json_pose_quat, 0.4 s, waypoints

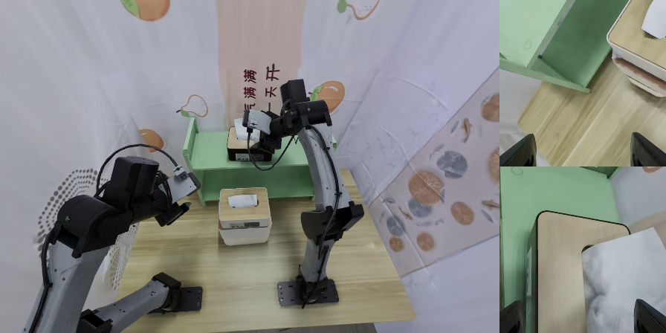R 386 -72 383, 43 62 -65, 88 -14 45, 74. L 190 144 357, 63 -26 -73, -71 -56 -42, 61. Camera -122 -33 834, 65 -3 -76, -5 -100 -1
{"right": {"position": [0.386, -0.072, 0.383], "rotation": [0.069, -0.634, -0.651, -0.412], "gripper": 0.074}, "left": {"position": [0.190, 0.144, 0.357], "rotation": [0.048, -0.806, 0.464, -0.364], "gripper": 0.061}}

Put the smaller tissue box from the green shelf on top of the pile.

{"right": {"position": [0.382, -0.076, 0.352], "rotation": [0.092, -0.650, -0.653, -0.377], "gripper": 0.075}, "left": {"position": [0.190, 0.143, 0.357], "rotation": [0.046, -0.808, 0.465, -0.360], "gripper": 0.063}}
